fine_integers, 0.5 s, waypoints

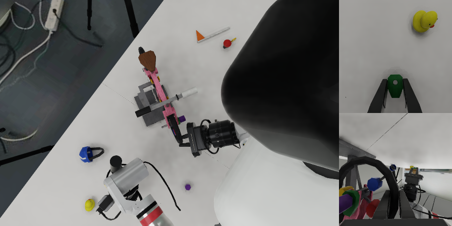R 163 63 113, 66 66 -36, -72 69 -5, 17. L 243 346 41, 3 49 -87, 99 -11 -3, 29. Camera 187 109 928, 9 -13 -99, -82 -57 0
16337,6261,11341,-8053,17936,4828,1709,24283,34616,4086,-20449,-18147,-5075,2950

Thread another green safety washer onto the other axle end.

16347,6235,11245,-8037,17834,4835,0,25588,23163,8352,-24829,-18342,1651,0
